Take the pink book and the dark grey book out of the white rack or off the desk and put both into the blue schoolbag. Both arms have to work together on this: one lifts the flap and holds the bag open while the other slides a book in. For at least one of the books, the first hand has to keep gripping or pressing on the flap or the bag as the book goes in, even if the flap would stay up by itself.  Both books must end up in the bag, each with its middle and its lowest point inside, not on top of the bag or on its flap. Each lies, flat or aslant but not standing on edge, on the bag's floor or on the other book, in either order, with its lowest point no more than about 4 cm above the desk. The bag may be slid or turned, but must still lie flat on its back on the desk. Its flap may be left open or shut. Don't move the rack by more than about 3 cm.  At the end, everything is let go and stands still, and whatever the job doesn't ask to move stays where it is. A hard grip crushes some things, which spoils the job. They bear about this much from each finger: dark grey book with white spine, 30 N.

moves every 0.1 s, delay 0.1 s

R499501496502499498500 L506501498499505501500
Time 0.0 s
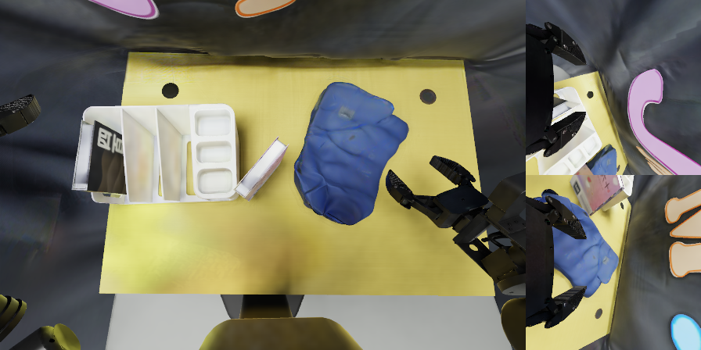C581 R587628280474558577595501531105e597550153 L395593302529558576593503463105e422584193

R499502493503498496500 L512502496497511501500
R499506489502498497500 L513503496497512501500
R499505490503497497494 L512504496497511502495
R499506489503497496494 L514504495497512502495
R498506489503498496495 L513503496497512502500e481489495
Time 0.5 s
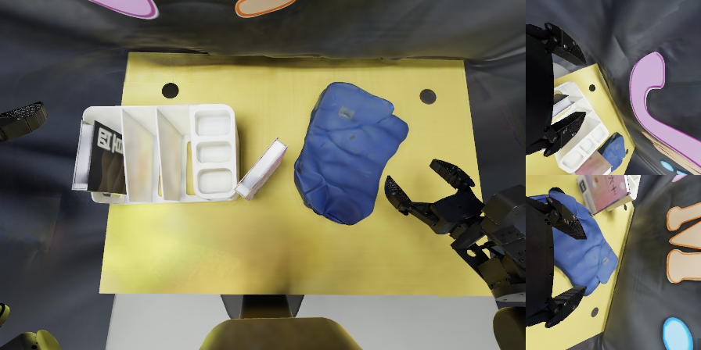C581 R586628276474555580593492536103e596549152 L401594300541562566583503445103e417582192

R498505489503498496494 L513504496497512502495e479487495
R499505489503498496500e504493498 L513505495497512503500
R499505490503498497500e506493499 L513504495497511502500
R498506489502497496495 L513503495497512502500
R498506489503497496500 L514503495497513502500e480486499
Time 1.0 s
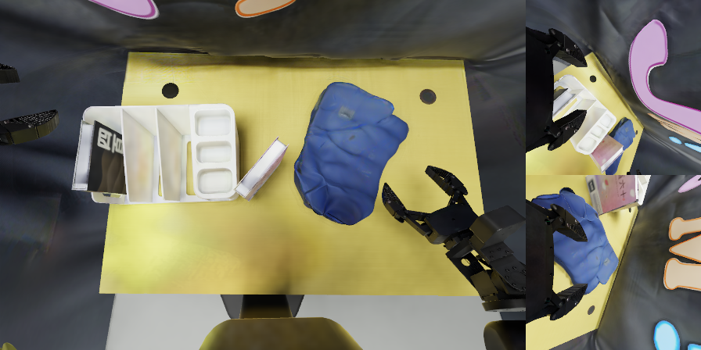C581 R585630272474551582591483539096e596547150 L408595298552567554570503429099e408577191

R498505490503497496500 L513504496497511502500e480484498
R499506489503498496495 L511505495497511503494
R499504490503498496500 L513504495498512503494
R499505490502498497500e503497500 L513503495498512503495
R499505490503498497500e504497501 L514503496498512503495e482484503
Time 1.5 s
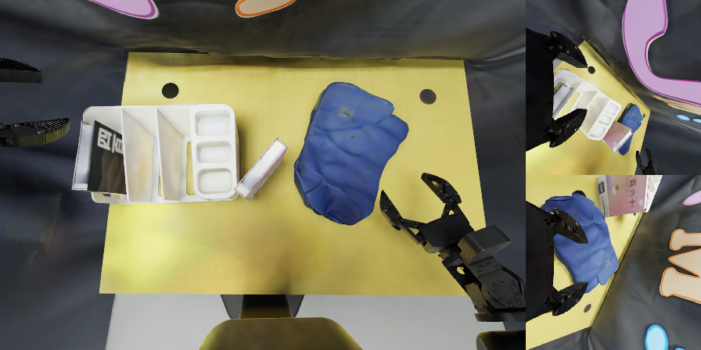C581 R585631268474548584588475541090e595546150 L415596296558571539553503415094e400571192

R498505489503497496500 L514503496498513503500e479481503
R498506489503497496500 L512505495498512503500
R499504490503497496494 L512505495498511503500
R499505490503498496494 L514503495498512503500
R499504492503498496495 L513502496499512503500e483482507
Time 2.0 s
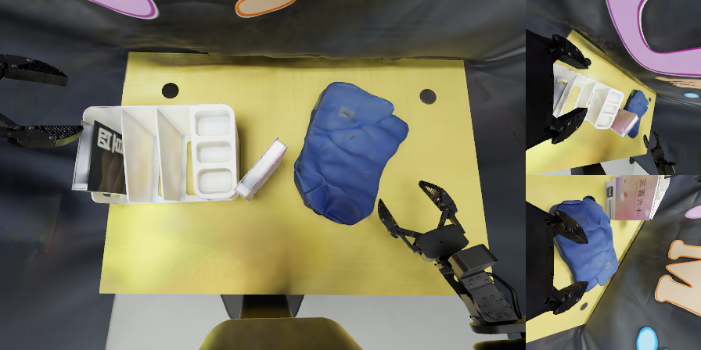C581 R584633263473544586583465544087e595546150 L422597294561575524534503406092e393564195

R499505491503498496494 L513502496499512503494e482479508
R499504492504497496500 L511504495499512504494
R499504491503498497500e505501503 L512504496499511503495
R499504492503498496495e505500503 L513503496499512503495
R497504490503497496500 L514503496499513504500e486481513
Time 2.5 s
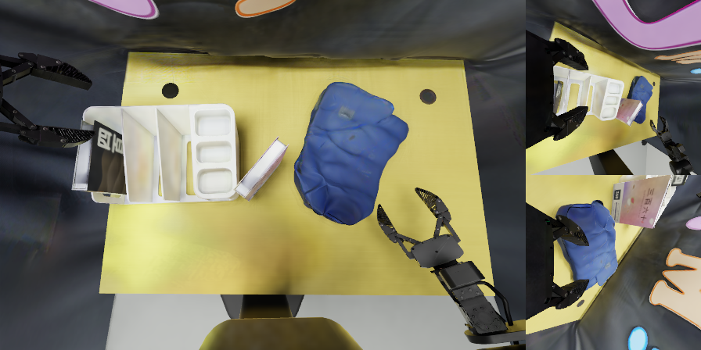C581 R584634259473541587578457545080e595547150 L428599292561579510513503401086e387557200

R499505490503497497500 L513502496499512503500e486479513
R499504491504497496500 L511503496500511504500
R499504491504497496500 L513503496500512504500
R500504492503498496500 L513502496500512503500
R500504492503498496494 L512502496500512503495
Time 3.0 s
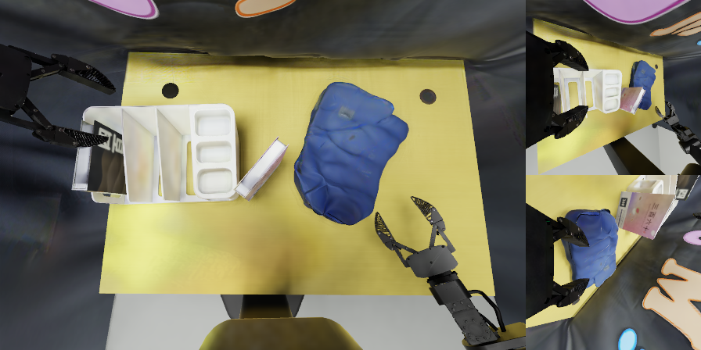C581 R583636254471537588572449546078e595548151 L435600290557582497491503400084e383550207

R500503492504498496494 L513503496501512503495e492483517
R500504492504498496495 L512502497501512503495e493483517
R500504493503498496494e504502503 L511502496500512504495
R500503492504498496500e505501503 L513502496500512504500
R498503491503497496500 L513501497501512503500
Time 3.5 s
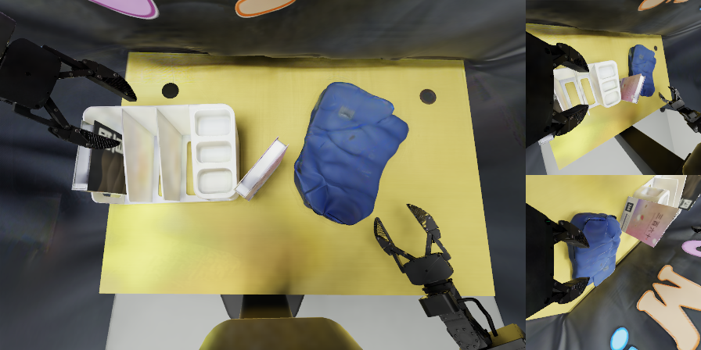C581 R582637250470533589566440545070e595550152 L441601287550586486471502404078e381546214

R499505491503497496500 L514501497502512503500
R499503492504497496500 L514502497502512503500e502499516
R501504493503498496500 L514502497502512502500e501497516
R501503493503498496494 L512502497502512503500
R500503492504498496494 L513502497501512503500
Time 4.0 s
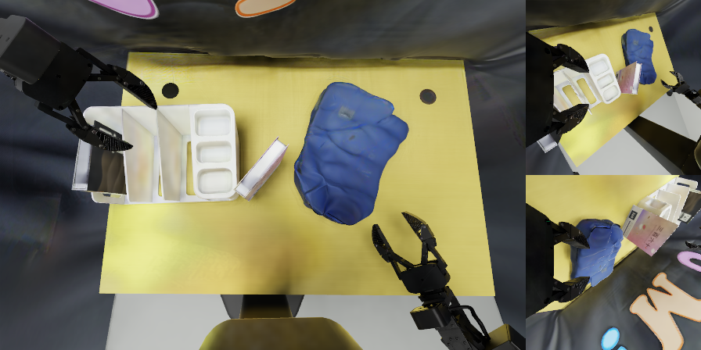C581 R581639245467530590559433544067e595551153 L447602285541589479451502413077e383547221

R500503492504498496495 L514501497501512502500
R500503493503498496494 L514501498502512502494e503498516
R500503493504498496500 L514502498503512503494e502494517
R500503492504498496500 L512501497503511503495
R500504492503498496500e505501504 L513501496502512503500
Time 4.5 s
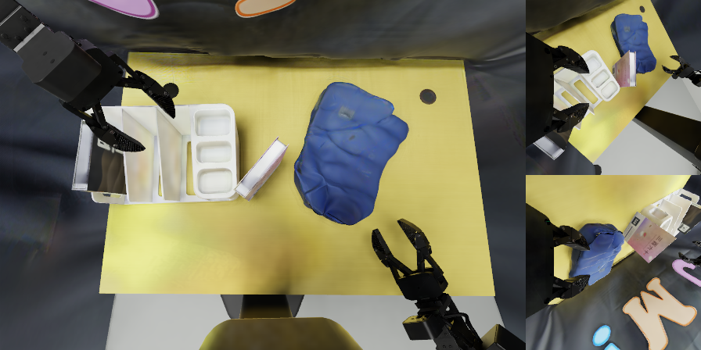C581 R580641241466526590552426542059e595553153 L454603284532591474434502425072e385549229

R500503493503497496500e506501504 L513502496502513503500
R498504491503496496500 L514502497502512502500e504496516
R499504492503497496494 L513502498502511502500e502491517
R499503493504498496494 L512501498503512502500
R499503493504498496495 L512502497503512502500
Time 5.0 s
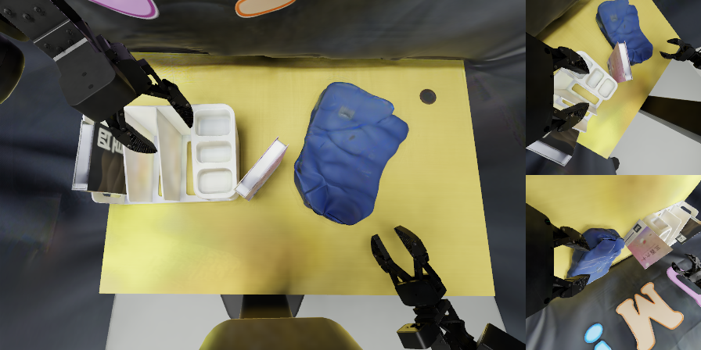C581 R580642237463523590545419539055e596554155 L461604282523593472419502441072e388549236

R499504492503498496495 L513502497503512502500
R499504492503497496500 L514502497503513502500e506494517
R499504492503497497500 L514501497503512501500e504490517
R499504495503497496500 L511501497503512502495
R498504496504497496500 L513502497503512502495
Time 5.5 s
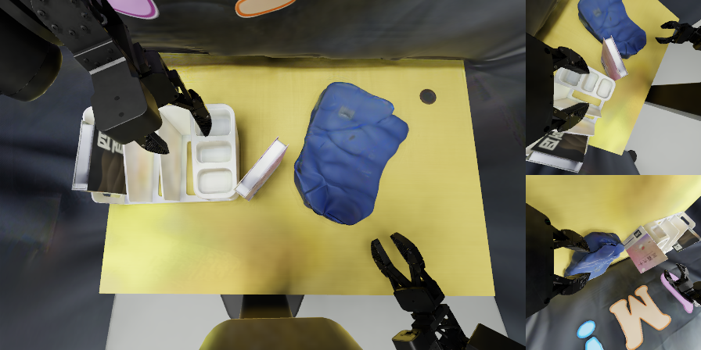C581 R580644233460521589537414536051e596555156 L467605280514595473409501459071e392549243

R498503497504498496500 L514502496503512501500
R499505497503498496495 L513502497503512501500e506491516
R498504496503497496495 L513502497503512501500e505487518
R498504496503497496500 L511501498504512501500
R499504497504498496500 L513502497504512501500
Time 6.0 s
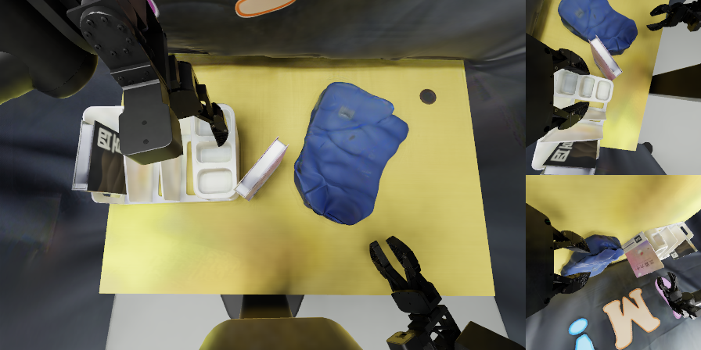C581 R579645231457518589529410532047e596556157 L473606278507597476402502479068e396548250

R499504498504498496500 L514502496503512501500
R498504499503497496500 L513502496503512501500e509489517
R498504499503497496500 L512502498503512500500e507485518
R498504499504497496500 L512501498504513501500
R498504499504498496500 L513502497503511500500
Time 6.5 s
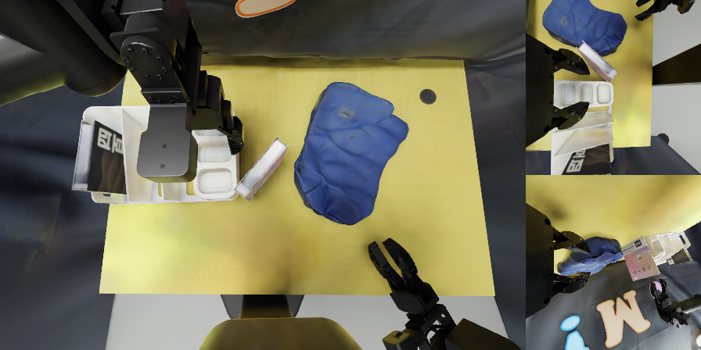C581 R578647230454515588521406527046e596558158 L480607277501598481400501501068e401545257

R499504500503498496500 L513502497503511500500e510490515
R498504500503497496500 L513502498504512500500e510486517
R498504500504497497500 L511502499504512501500
R499504501504497496500 L512502497503512500500
R499505501503497496500 L513502497504512499500
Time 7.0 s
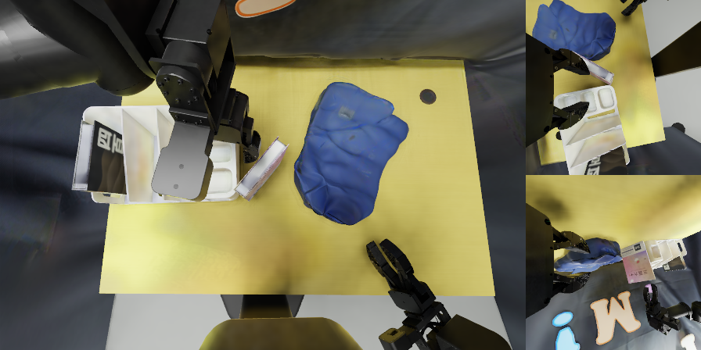C581 R577649230451513586513403521046e596560160 L487608275498599486402501521068e407542264

R498504501503498496500 L512502497504512499500e512486514
R498504501503498496500 L512502497503511499500e512483515
R498503501503498497500 L509501499503510500500
R499503501503498497500 L510502498502509500500
R499503501503498497500 L509502498502508500500
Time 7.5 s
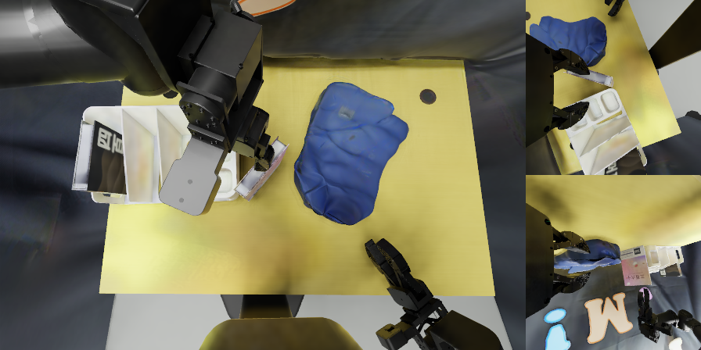C581 R577651230449511585506402516046e596562161 L492609273497600492408501539068e412539269

R499503501502498498500 L508501499502508499500e509489509
R498503502502498498500 L507501499502507499500e508486509
R499503502502498498500 L506500501503506500500
R499502501502499498500 L506501499502506500500
R499502501502499498500 L506501498501505499500
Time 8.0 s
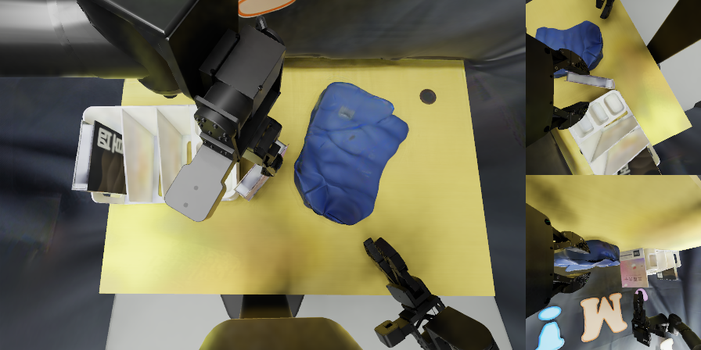C581 R576652230447510584501401513046e596564163 L496610272498600496413500550068e416536273

R499502501 L505501499501504499500
R499502501501499499500 L504501500501504500500e505492505
L504501499501504500500e506491505
R499501500501499499500 L504500501501504500500
R499502501501499498500 L504501499501504499500
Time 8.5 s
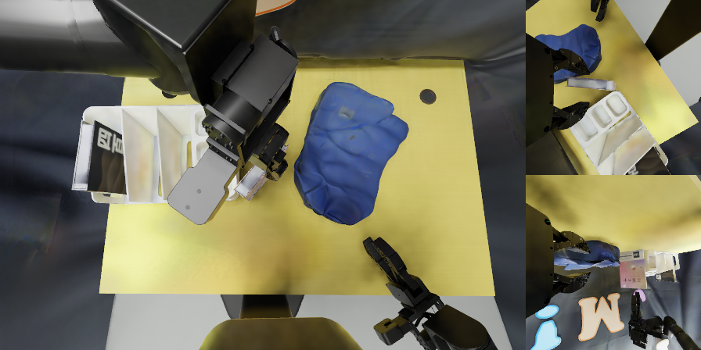C581 R576652231446509583499401511046e596565164 L498610272498600497417500556068e419534274

R499502501502499498500e505500504 L505501500501504499500
R499501501e505500504 L505501499501504499500
R498502500501498499500 L505501499501504499500
R499502500 L505501498501504500500
R500502501501499498500 L505501498501504500500
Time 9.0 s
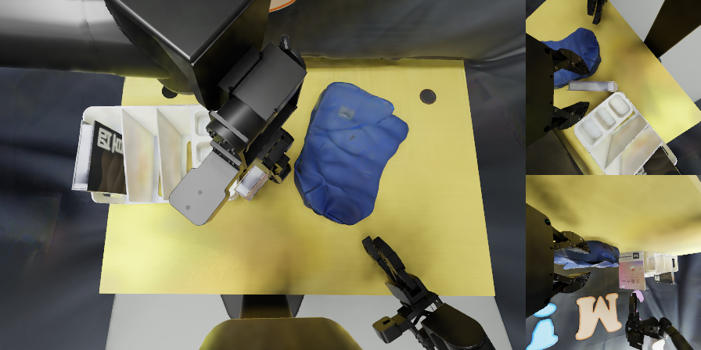C581 R576653231445509583497400509046e597565165 L501611271500600499421500562068e421534275

R499501500501499498500 L504501499501504500500
R499500500
hold
hold
hold
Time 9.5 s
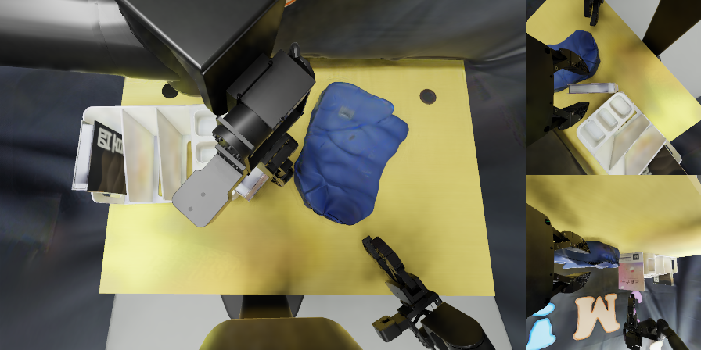C581 R576653231444509583495400508046e597565165 L502611271500600500423500564068e423535276

R496499505 L500505501
R493497510 L500510500
R492495512 L500514499
R493495512 L500514498
R494496511 L500514498499500500494
R494495512 L500513498499500499494
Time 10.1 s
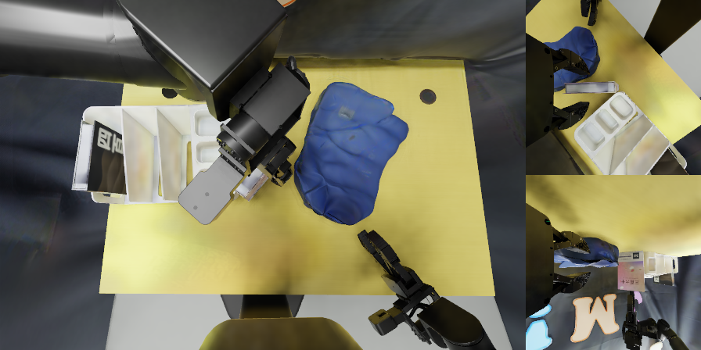C581 R572652236444509582495400508046e596565164 L502617271500600500423500564067e423537275

R493495512501500500500 L499514498500500500494
R493495512 L499514498
R493497512 L500514498
R493498513 L500513499
R493497513 L500513498499499500494
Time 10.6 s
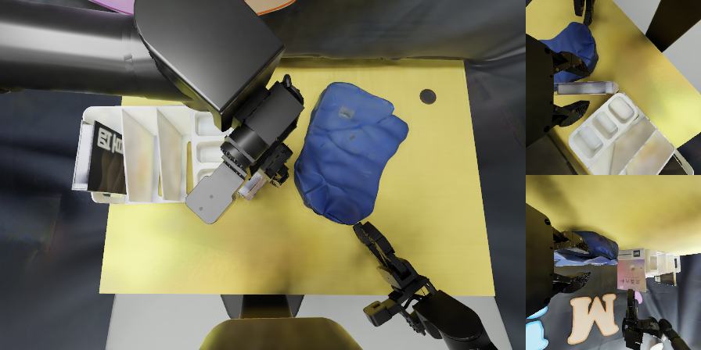C581 R568651242444509582495400507046e596564163 L501623271500600501423500564061e424540274

R493496514 L500514498499499500494
R494492512 L500509498499500500488
R495488510500500501500 L500503499500500500488
R498490506 L501500499500500499488e499505497
R499491507495500503500 L500500499500500500488
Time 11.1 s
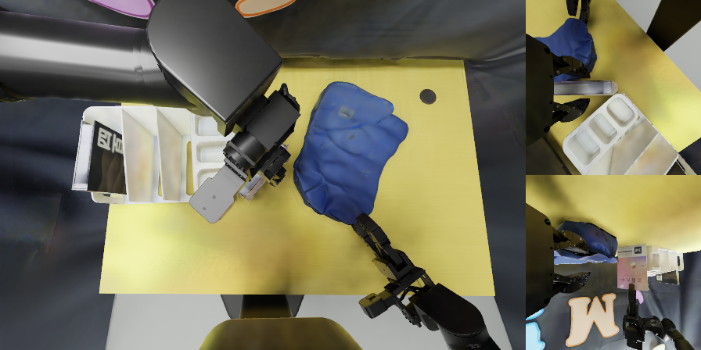C581 R565647247444508582496400507046e596563162 L502626271500600500423500564047e424542274

R500490509490500504500 L499500499500500500488
R500488509490500504500e515485497 L500500500500500500488
R500489509490500505494e515487499 L500500500500500500488
R498491508489499506494 L500500500500500500488
R499492506491499505488 L500500500500500500488
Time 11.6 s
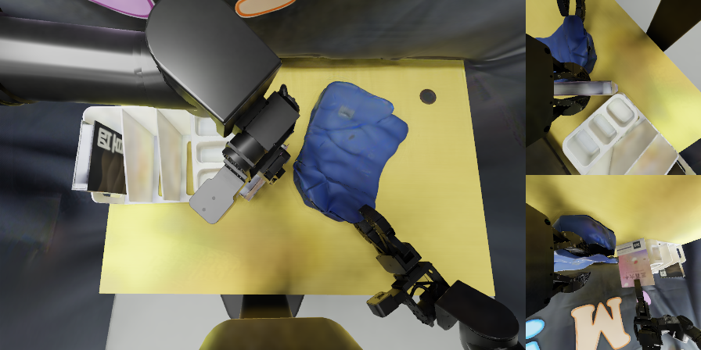C581 R564643251443519580505404527042e601558161 L501627271500600500423500564030e424543273

R501494504493499503488 L500500500500500500488
R502497502493500503488 L500500500500500500488
R502497502494500503488 L500500500500500500494
R502498501496500502488 L500494500500500500494
R502498501497500501488 L500488500500500500494
